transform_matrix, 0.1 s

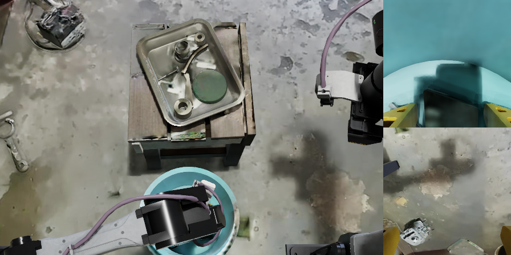R 285 -329 493, -1 -1 -100, 98 -21 -1, 91. L 171 -28 23, 49 -20 -85, -39 -92 -1, 55. Camera 16 -4 1201, 32 0 -95, -1 -100 0
right matrix: 0.205 0.979 -0.013 0.285 0.979 -0.205 -0.008 -0.329 -0.010 -0.011 -1.000 0.493; gripper: 0.091
left matrix: 0.781 -0.392 0.486 0.171 -0.337 -0.920 -0.200 -0.028 0.525 -0.008 -0.851 0.023; gripper: 0.055

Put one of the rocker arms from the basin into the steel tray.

right matrix: 0.204 0.979 -0.013 0.285 0.979 -0.204 -0.008 -0.329 -0.010 -0.011 -1.000 0.493
left matrix: 0.781 -0.392 0.486 0.171 -0.338 -0.920 -0.199 -0.028 0.525 -0.009 -0.851 0.023; gripper: 0.051
